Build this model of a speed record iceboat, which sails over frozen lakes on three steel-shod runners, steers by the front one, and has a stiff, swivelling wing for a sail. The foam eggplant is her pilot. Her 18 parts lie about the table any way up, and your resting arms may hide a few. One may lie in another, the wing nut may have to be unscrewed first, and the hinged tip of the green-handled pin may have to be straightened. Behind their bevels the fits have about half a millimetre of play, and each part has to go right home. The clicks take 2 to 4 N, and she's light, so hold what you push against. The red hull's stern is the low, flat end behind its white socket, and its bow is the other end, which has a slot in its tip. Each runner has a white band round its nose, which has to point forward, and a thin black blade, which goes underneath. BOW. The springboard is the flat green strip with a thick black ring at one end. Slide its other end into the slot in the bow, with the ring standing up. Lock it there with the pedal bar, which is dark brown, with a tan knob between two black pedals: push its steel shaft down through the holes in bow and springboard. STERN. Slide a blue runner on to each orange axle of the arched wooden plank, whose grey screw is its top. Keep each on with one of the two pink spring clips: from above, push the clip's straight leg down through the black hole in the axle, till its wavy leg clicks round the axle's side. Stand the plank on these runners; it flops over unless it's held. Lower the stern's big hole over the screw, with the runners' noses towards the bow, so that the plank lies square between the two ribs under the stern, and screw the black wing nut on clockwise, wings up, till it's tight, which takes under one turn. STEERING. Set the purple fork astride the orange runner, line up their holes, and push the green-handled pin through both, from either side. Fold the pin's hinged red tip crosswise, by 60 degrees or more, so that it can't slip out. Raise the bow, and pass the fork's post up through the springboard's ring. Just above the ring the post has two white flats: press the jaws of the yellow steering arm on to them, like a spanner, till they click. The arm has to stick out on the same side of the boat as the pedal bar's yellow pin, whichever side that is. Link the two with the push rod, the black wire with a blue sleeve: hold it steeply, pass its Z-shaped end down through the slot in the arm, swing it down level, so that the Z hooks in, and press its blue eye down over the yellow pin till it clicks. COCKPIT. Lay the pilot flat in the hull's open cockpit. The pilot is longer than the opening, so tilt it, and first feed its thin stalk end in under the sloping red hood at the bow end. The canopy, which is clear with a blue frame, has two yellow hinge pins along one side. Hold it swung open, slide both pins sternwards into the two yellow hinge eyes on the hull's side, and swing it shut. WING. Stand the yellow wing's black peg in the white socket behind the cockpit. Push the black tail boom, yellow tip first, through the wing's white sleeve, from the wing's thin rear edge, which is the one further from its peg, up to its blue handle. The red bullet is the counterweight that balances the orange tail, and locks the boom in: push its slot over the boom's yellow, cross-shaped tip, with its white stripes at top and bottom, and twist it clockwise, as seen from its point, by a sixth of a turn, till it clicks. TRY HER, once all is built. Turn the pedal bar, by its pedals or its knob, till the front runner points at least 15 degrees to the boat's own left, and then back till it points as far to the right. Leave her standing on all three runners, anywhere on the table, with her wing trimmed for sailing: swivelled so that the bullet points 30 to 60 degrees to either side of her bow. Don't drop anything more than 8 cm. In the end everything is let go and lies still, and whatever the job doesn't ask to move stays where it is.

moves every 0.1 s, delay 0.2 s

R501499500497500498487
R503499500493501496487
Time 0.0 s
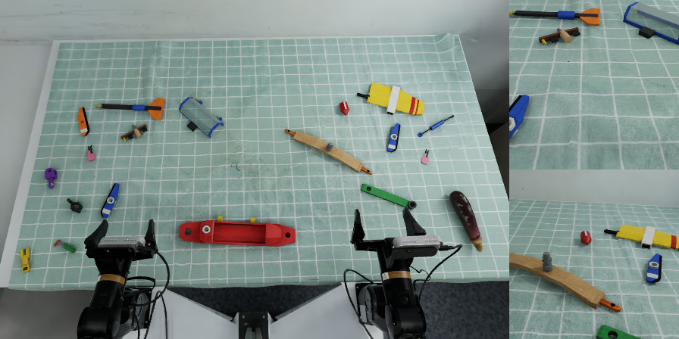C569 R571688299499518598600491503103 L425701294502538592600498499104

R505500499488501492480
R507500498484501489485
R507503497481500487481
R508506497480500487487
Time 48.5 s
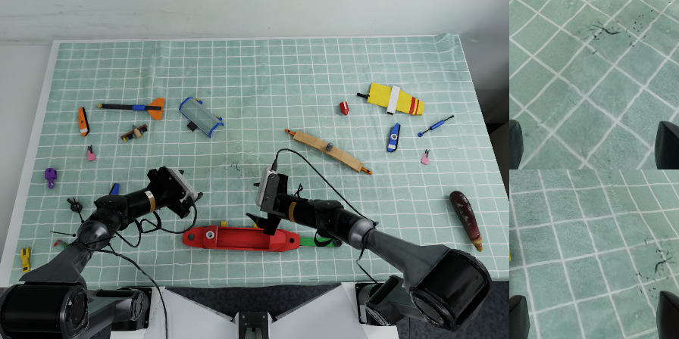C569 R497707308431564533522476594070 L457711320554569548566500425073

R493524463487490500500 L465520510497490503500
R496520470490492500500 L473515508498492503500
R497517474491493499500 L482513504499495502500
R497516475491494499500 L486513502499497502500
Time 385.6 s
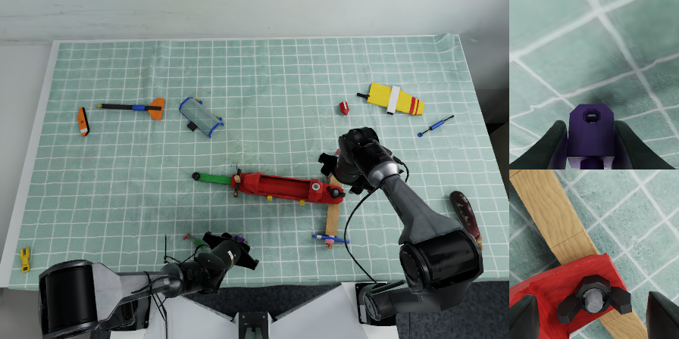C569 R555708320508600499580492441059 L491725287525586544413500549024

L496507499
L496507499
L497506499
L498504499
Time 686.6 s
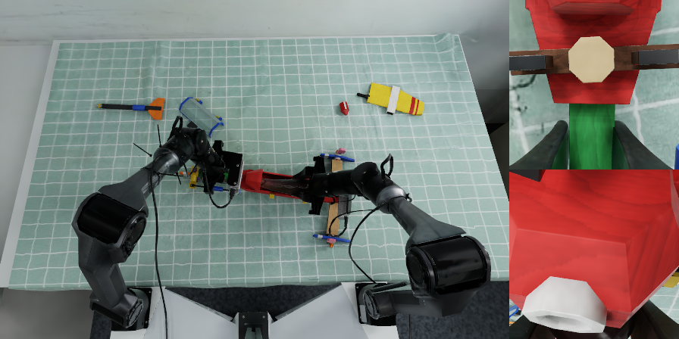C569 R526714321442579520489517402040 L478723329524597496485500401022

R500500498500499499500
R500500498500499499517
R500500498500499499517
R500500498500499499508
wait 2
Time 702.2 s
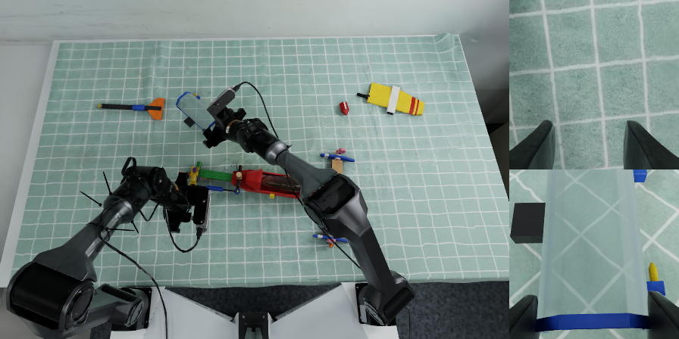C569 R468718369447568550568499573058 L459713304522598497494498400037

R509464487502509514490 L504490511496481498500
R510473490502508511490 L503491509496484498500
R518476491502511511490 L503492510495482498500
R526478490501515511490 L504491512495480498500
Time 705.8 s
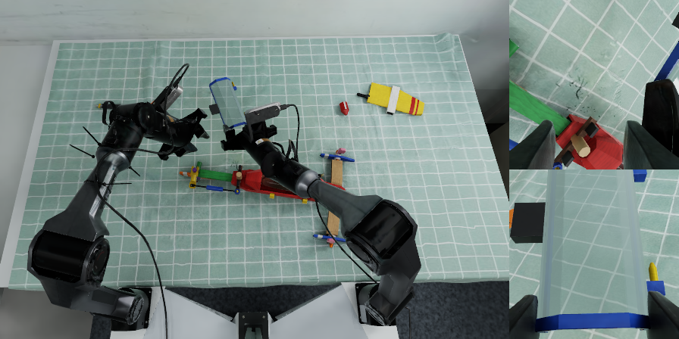C569 R487697358456552573589518541058 L467688342541588523564454562037

L502494516492478492500
L502494516492478491500
L502495516492478491500
L502495516492478491500
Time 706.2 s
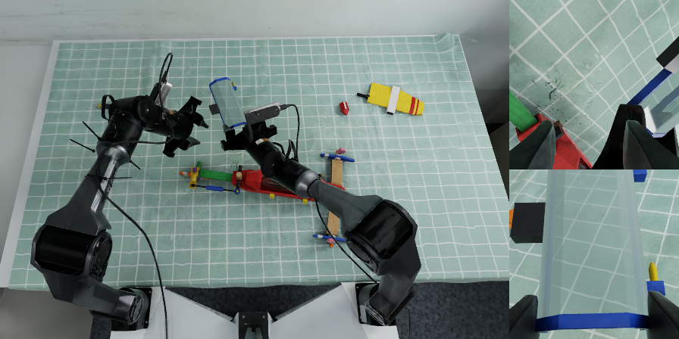C569 R487697358456552573589518541058 L468686346542587527542455579037

L502495516492478491500
L502495516492478491500
L502496517492478490500
L502496517492478490500
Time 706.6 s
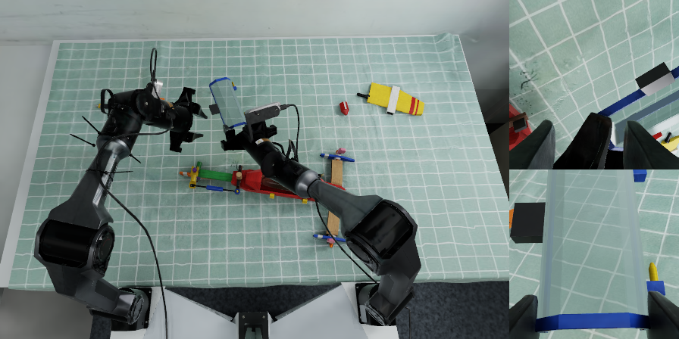C569 R487697358456552573589518541058 L468684351543585530517459590037

L502496518492478490500
L502496519493478490500
L502496519493478490500
L503498518494480490500
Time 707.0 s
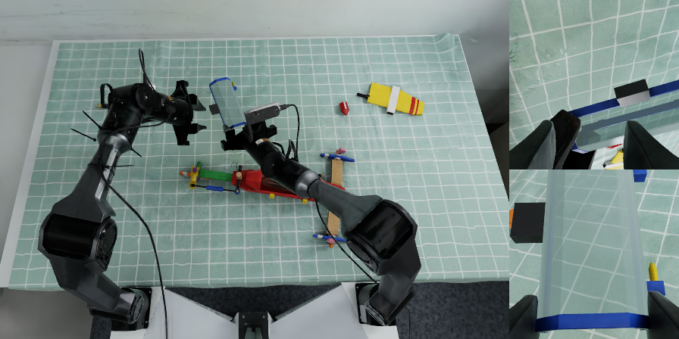C569 R487697358456552573589518541058 L469683355544584533494467594037

L504500517494483492500
L504501515496487493500
L504503512497491496500
L505505510499495497500
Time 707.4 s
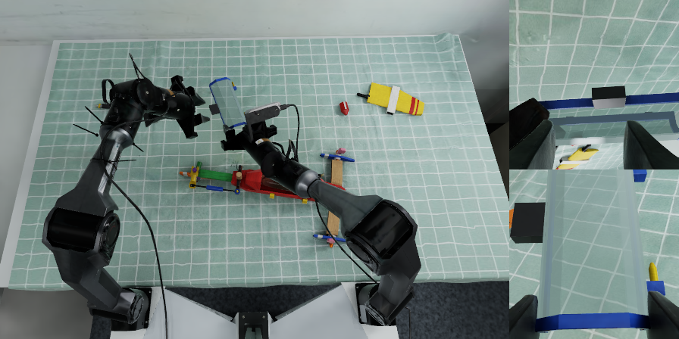C569 R487697358456552573589518541058 L470682359545582536471475592037

L505506509500497498500
L505506509
L504504506
L504503504
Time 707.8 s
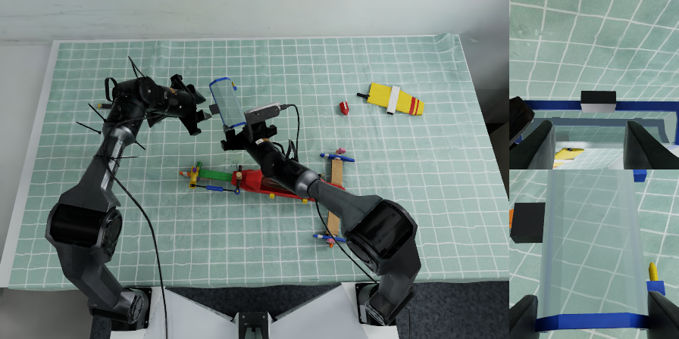C569 R487697358456552573589518541058 L470684362545581537465477591037

L504502503
L504502503
L504501503
L504502503
L503500502
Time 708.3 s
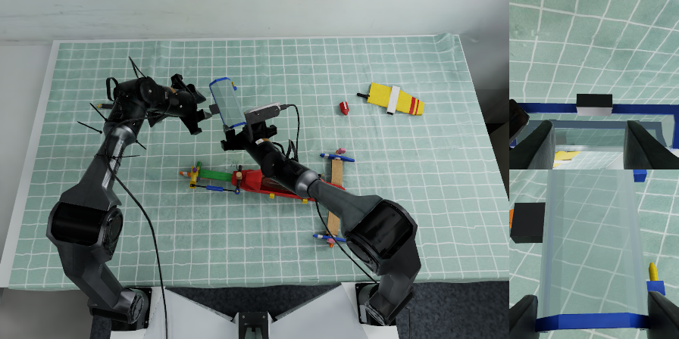C569 R487697358456552573589518541058 L470685362545581538464477591037

L502499502
hold
hold
hold
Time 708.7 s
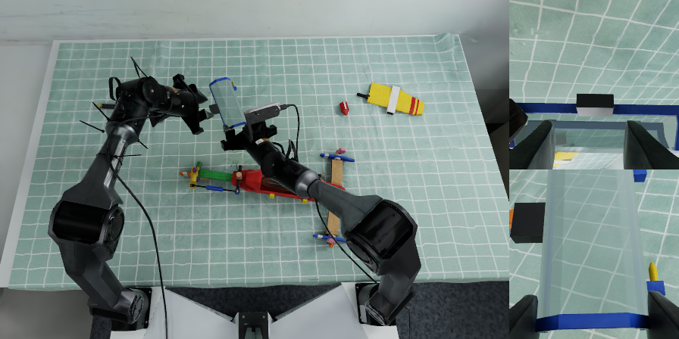C569 R487697358456552573589518541058 L471685363545581538464478591037

hold
L501504502
L502507504
L504511506
L505513506501500501500
L505512506
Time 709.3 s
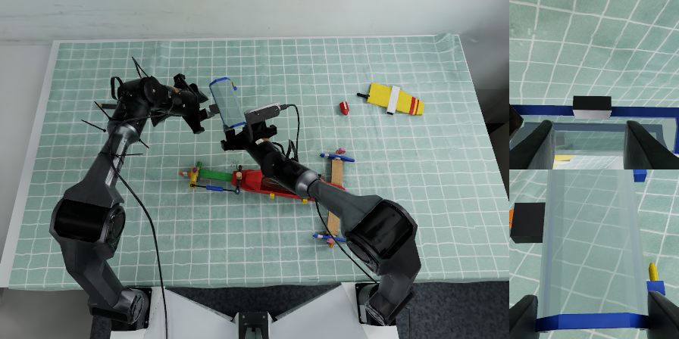C569 R487697358456552573589518541058 L471686364545581538464478591037

L504507503
L502508502
L502509501
L503510502
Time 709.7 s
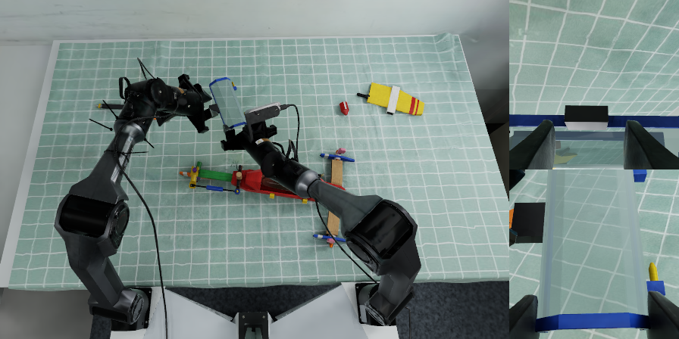C569 R487697358456552573589518541058 L473689366545580539463476590037

L503509502
L502508501
L502507501
L501505501
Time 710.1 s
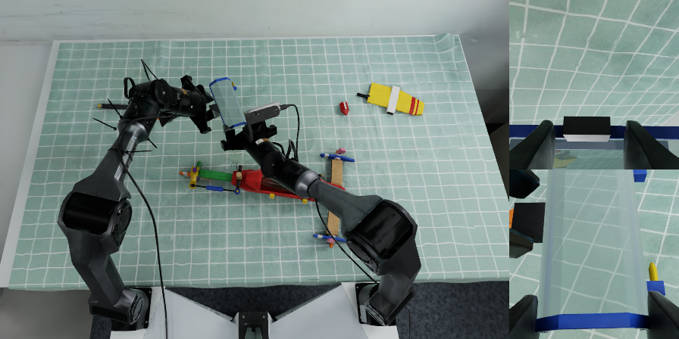C569 R487697358456552573589518541058 L474691367544581539463477590037

L501504500
L500502499
hold
hold
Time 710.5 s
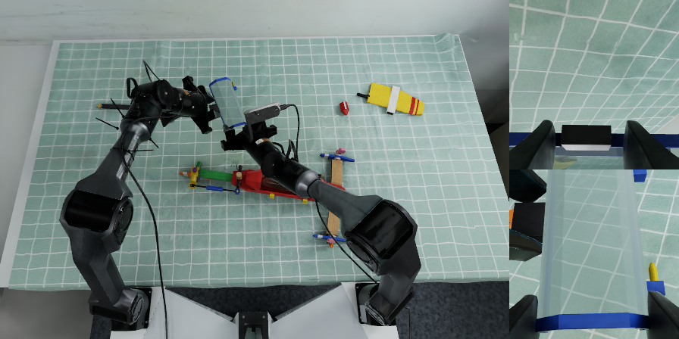C569 R487697358456552573589518541058 L475693367544581539463477590037

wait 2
L500501499500500500475
L500501499500500500475
L499501500500500500487
L498501500501500500488
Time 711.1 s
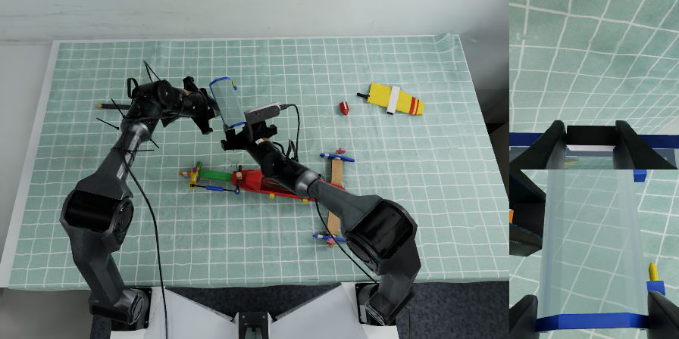C569 R487697358456552573589518541058 L475693367544581538464477590025

L499500500501500500488
L499500500500500500488
hold
hold
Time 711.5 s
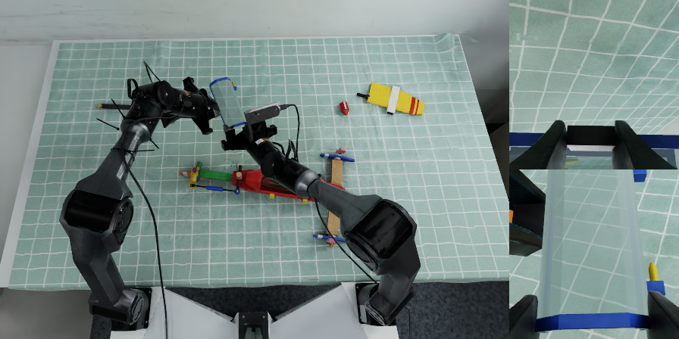C569 R487698358456552573589517541058 L475693367545581539463477590025

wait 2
R500499499500500501517
R500500499500500501517
R500500499500500500511
hold
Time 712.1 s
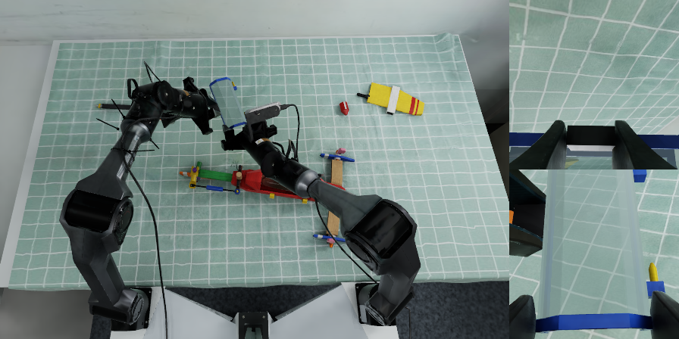C569 R487697358456552573589518541068 L475693367545581539464477590025

R501502499
hold
hold
hold
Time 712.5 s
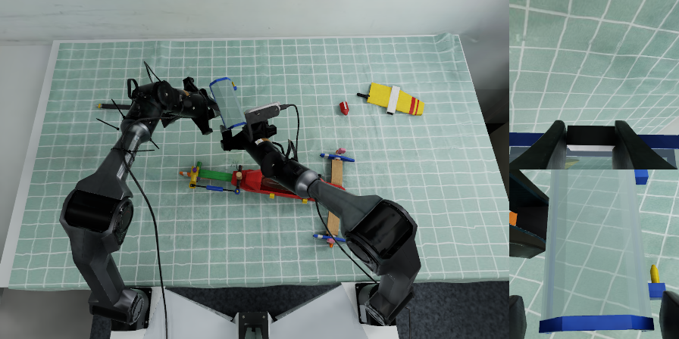C569 R486697358455551573589518541074 L475693367545581539464477590025

hold
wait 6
R503498497
R505496493
R512490484500499499500
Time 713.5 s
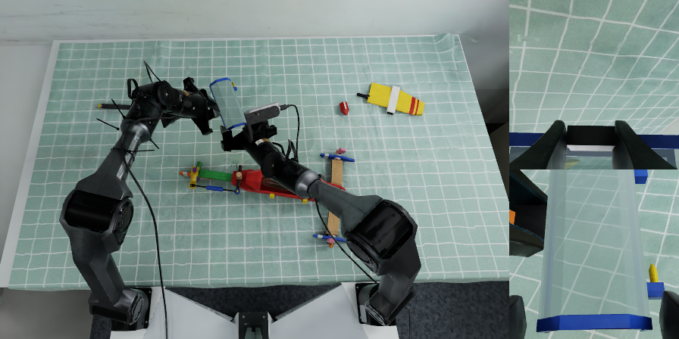C569 R487697358456552573589518541074 L475693367545581538464477590025

R517485477500498499500
R525484476501493495500 L503489499503502502490
R530487477500489492500 L506479498505505504490
R524493483500489492500 L506479497505505504490
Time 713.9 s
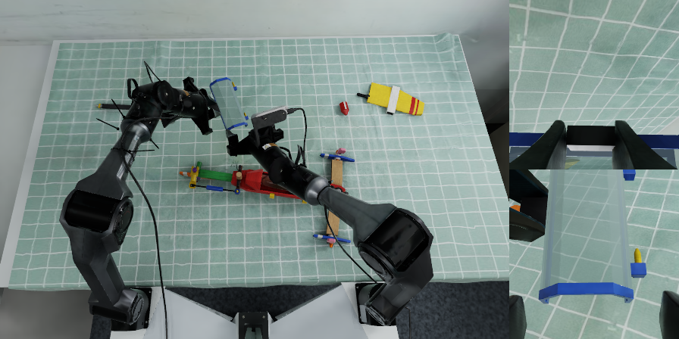C569 R492693351455552573589516543074 L475693367544581539464476590025

R523497488500487491500 L510471492507507506490
R524500489500486490500 L513465488509509508490
R522501490500486491500 L513466488509509508490
R525503488500485489500 L514466484510511510490
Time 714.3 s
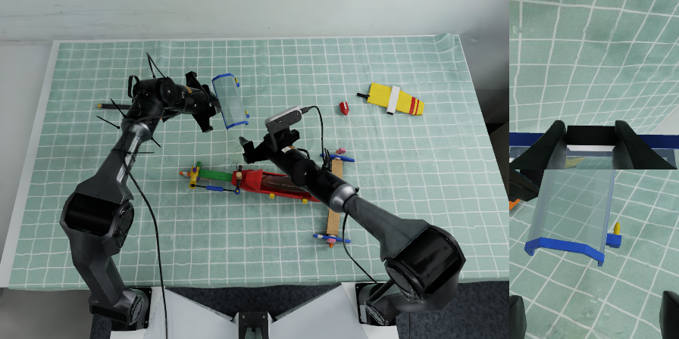C569 R501689347451556567584509554074 L477685366542581541473468591025

R528503487500482488500 L515467481511513512490
R533506485498481487500 L516471477511516514490
R535508484498480486500 L517473475511517515490
R536511481497480485500 L515478475511518515490
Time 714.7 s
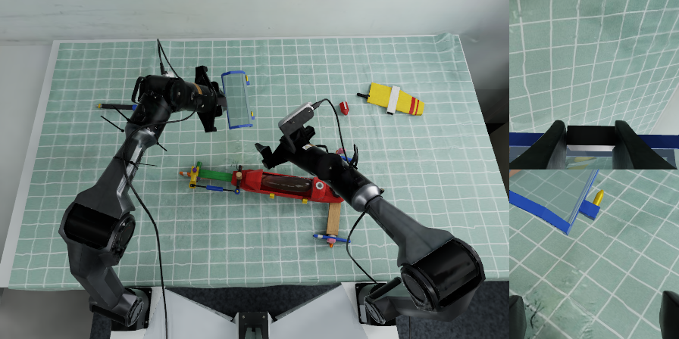C569 R511689344447561559574499568074 L483675360538582544491456589025

R538514480496480485500 L515482475511518515490
R538516478495480485500 L513487476510518515490
R538518476494481486500 L512490477509517515490
R527514480495486490500 L508495483506513512490
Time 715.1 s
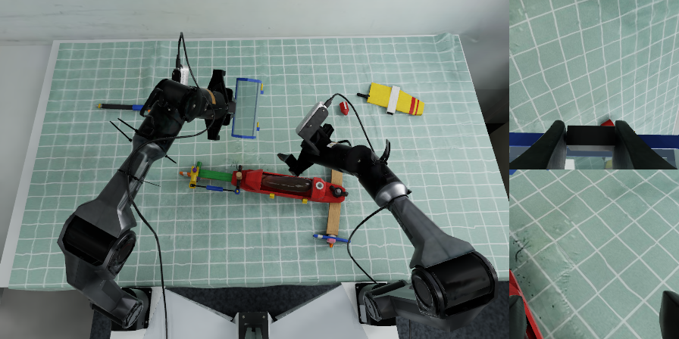C569 R524692339446571546557490582074 L488669352534582546516447583025

R526515479494486491500 L507499483506512511490
R529517477493486491500 L507500482506513512490
R526515478493487492500 L506501484505512511490
R525518475491486493500 L507502484505513511490
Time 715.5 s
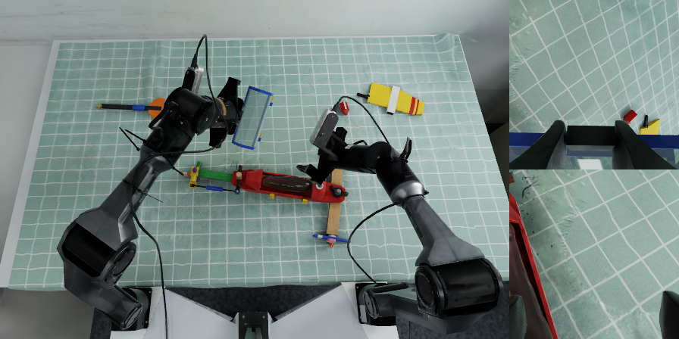C569 R534696334448578536543487590074 L492667346530583546535445576025

R525521472490485493500 L507504483505513512490
R523521474491487494500 L506504485505512511490
R518528472490487496500 L506505483506513512490
R514535470489487497500 L506507482506515513490
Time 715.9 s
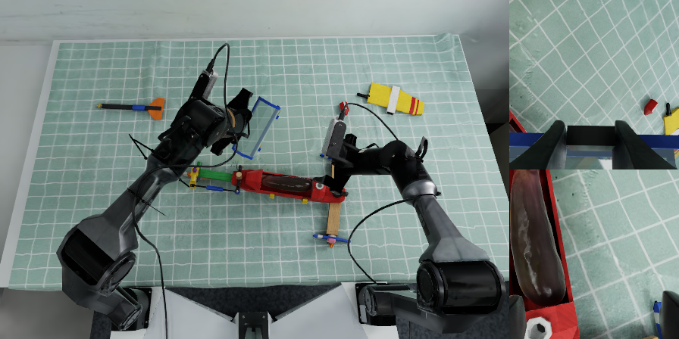C569 R541699328450583525530489595074 L494668342527584547549446569025

R509530475490489498500 L505506486505512511490
R502526483492493499500 L507507486506514512490
R497522490494496500500 L508509484506516514490
R497516493495498500500 L509512481507518516490
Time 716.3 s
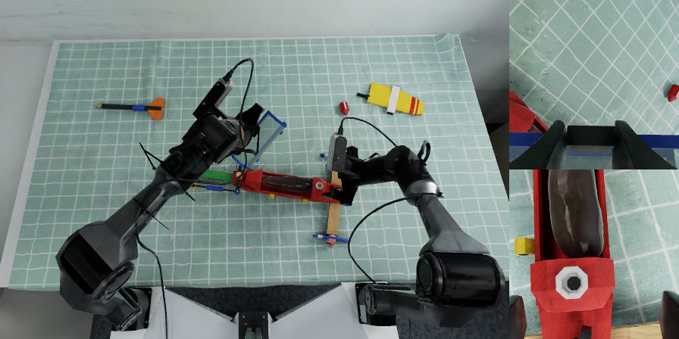C569 R545707321451586513518495598074 L496670336523585547564450558025

R498511496497499500500 L510513480508519516490
R499506498 L510516481508519516490
R499505498 L511516483508519516490
R498505497497500501500 L512518484509519516490
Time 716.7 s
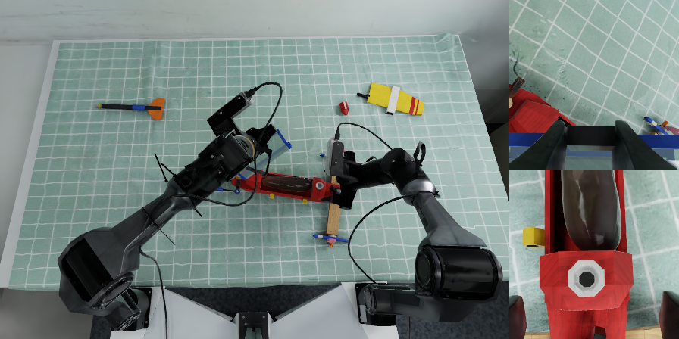C569 R545710319452587510515497599074 L499674330518586548581460542025

R498505497497500501500 L512520484509519516490
R499504497 L513524484509519516490
R499503498 L514527484508519516490
R499501499 L515532485509519517490
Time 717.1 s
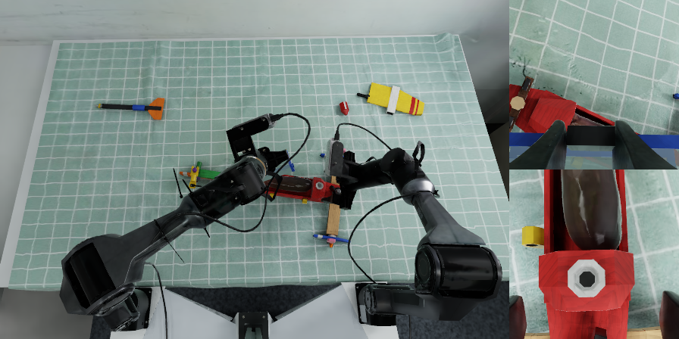C569 R545711319451587509515498599074 L503681323513584552595474519025

L515536486508519516490
L511529490506514512490
L511525492505511509490
L510523493504509508490
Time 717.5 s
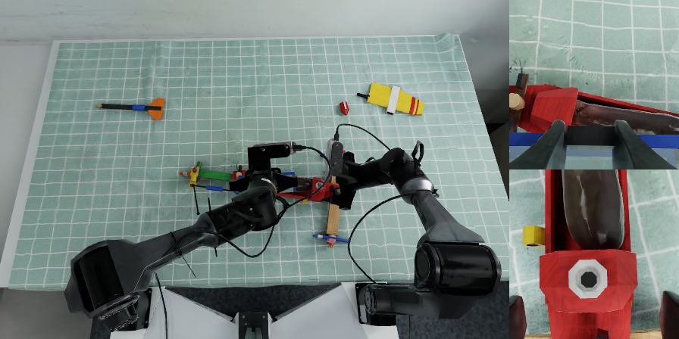C569 R545712319451587509515499599074 L507690318510582557599489499025

L510523493504508507490
L509522494503507506490
L507519495502506505490
L506515496502505504490
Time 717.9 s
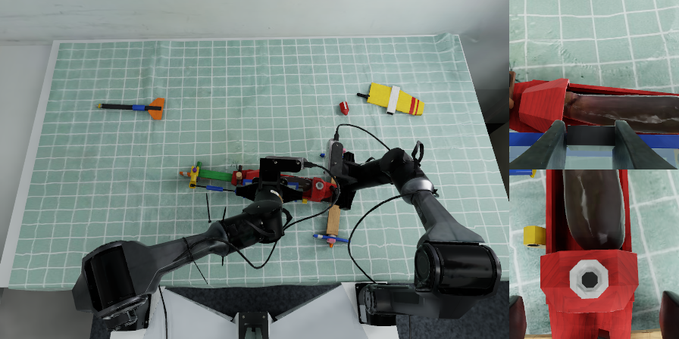C569 R545712319451587508515499599074 L510695316509580559599496490025

L506512496501503503490
L507510496501502502490
L508509496
L509508497501502502490
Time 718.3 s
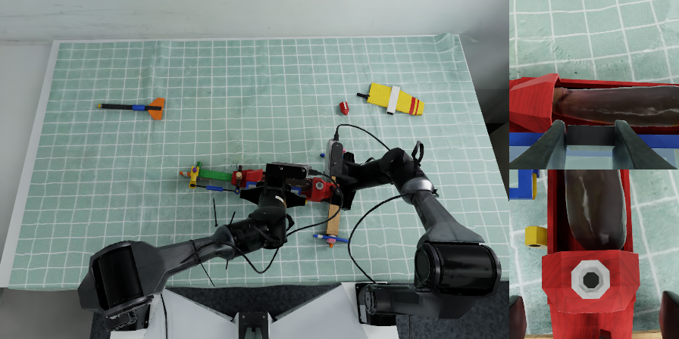C569 R545712318451587508515499599074 L512698315509580560599499487025

L508505498
L505504499
L503503499
L502502500
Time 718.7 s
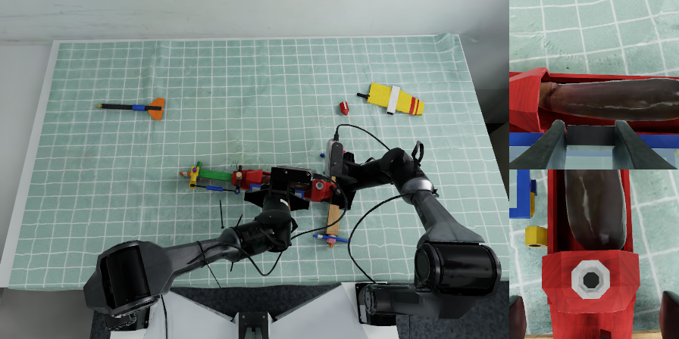C569 R545712318451587508515499599074 L514700314509579560599499486025

L502502500
L502502500
L501503500
L501502500
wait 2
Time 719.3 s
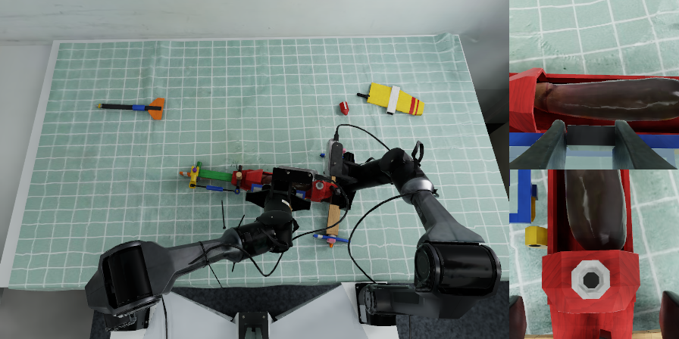C569 R545712318451587508515499599074 L515700314509579560599500485025

hold
R497504501
R493507501
R495506501
R496508502
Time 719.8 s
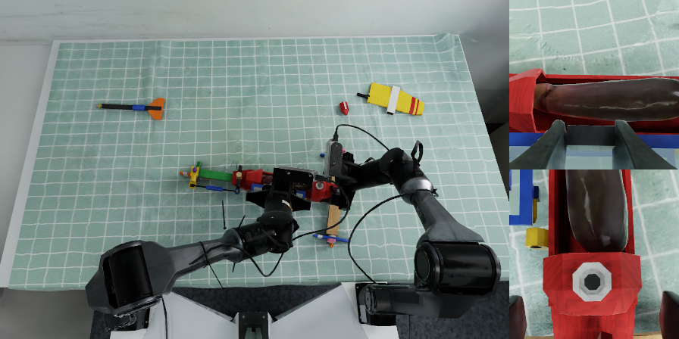C569 R544712318450587507514500599074 L515700314509579561599500485025

R497509502
R496511501
R496511501
R498509500
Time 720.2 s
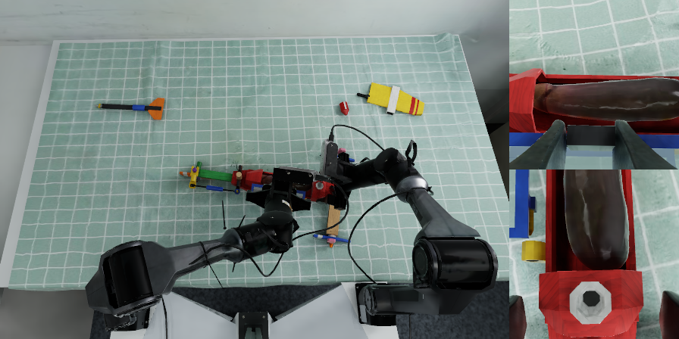C569 R542714319450586507515500599074 L515700314509579561599500485025

R499509500
R498510500
R499508500
R500506500
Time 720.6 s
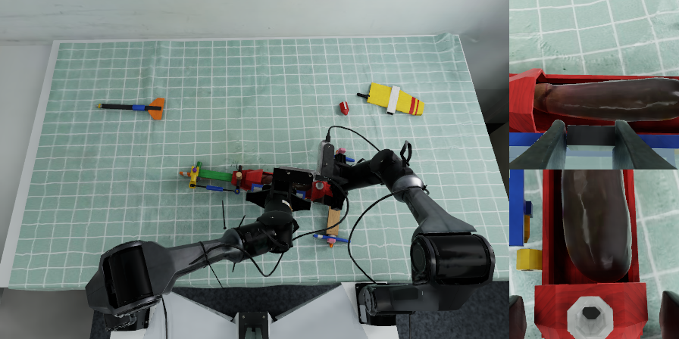C569 R540716319450586507515500599074 L515700314509579561599500485025

R502504499
R502504499
R502504499
R502504499
R502503499
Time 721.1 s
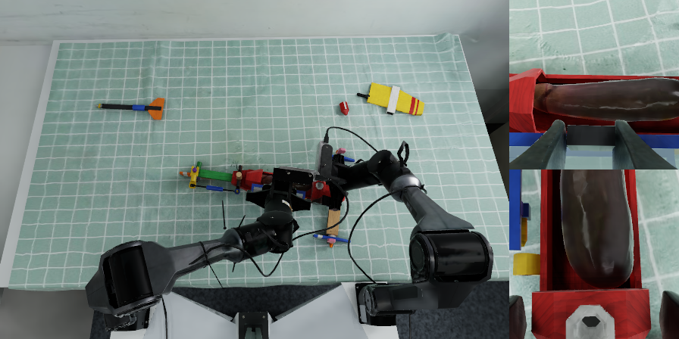C569 R540717319450587508515500599074 L515700314509579561599500485025

hold
hold
R500500500500499499471
R500500500500499499471
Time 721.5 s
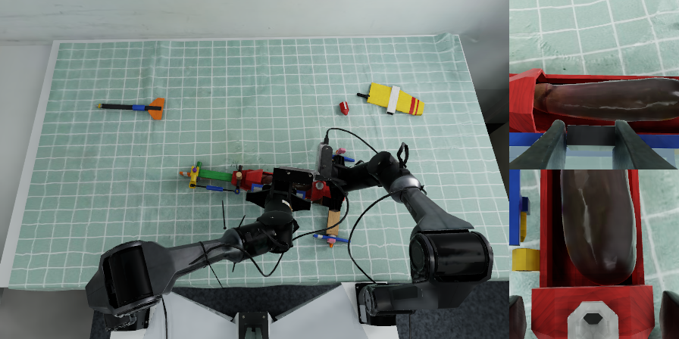C569 R540718319451587508515500599074 L515700314509579561599500485025

R500499501500500500484
R501499501500500500487
R501500501500500500487
R500500500500500500487
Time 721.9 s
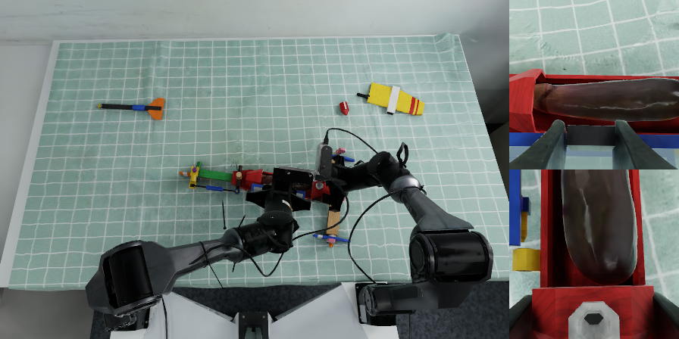C569 R540718319451587508515500599058 L515700314509579561599500485025

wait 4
L500500501501500499490
L501499502502501497490
L501499502
hold
hold
hold
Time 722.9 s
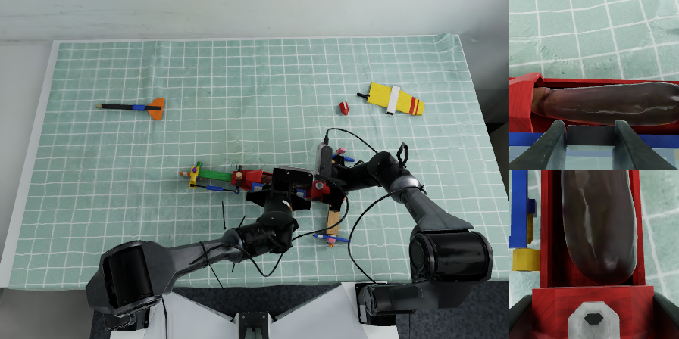C569 R540718319451587508515500599058 L515700315510578562599499485025

hold
hold
hold
hold
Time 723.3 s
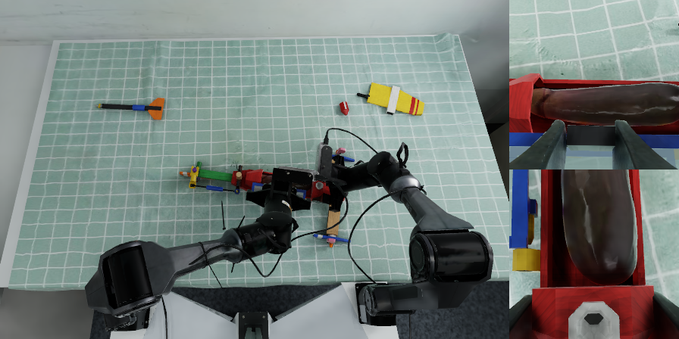C569 R540718319451587508515500599058 L515700315511578562599499484025

hold
hold
hold
L500499500
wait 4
L500499500499500499508
hold
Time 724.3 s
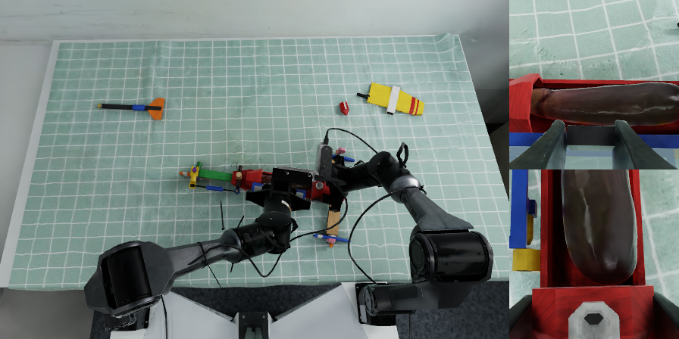C569 R540718319451587508515500599058 L515700315511578562599499484025

L503499499
L505499499
L507499499
L509499500
